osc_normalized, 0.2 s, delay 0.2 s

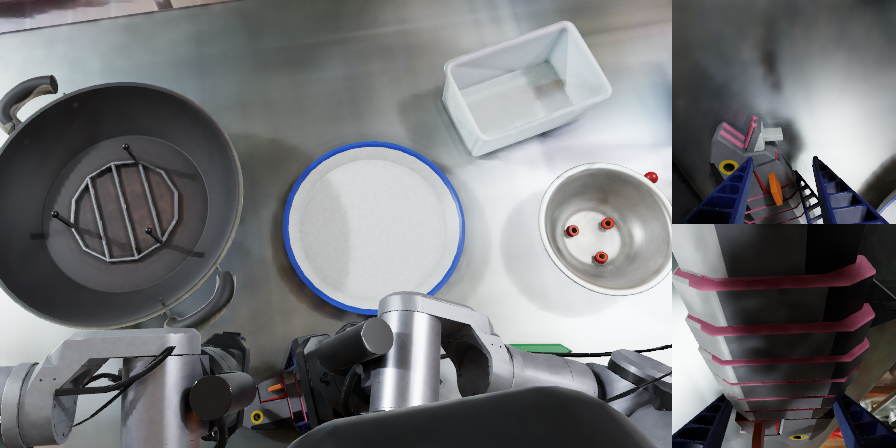R 177 65 17, -3 40 -91, -100 -7 0, 72. L 208 129 56, 9 -5 -99, 97 -24 10, 47. Camera 155 11 838, 30 -5 -95, -17 -99 0

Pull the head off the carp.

[0.000, 0.000, 0.000, 0.000, 0.000, 0.000, 0.40, -0.057, -0.093, -0.004, -0.119, 0.031, 0.183, -0.75]
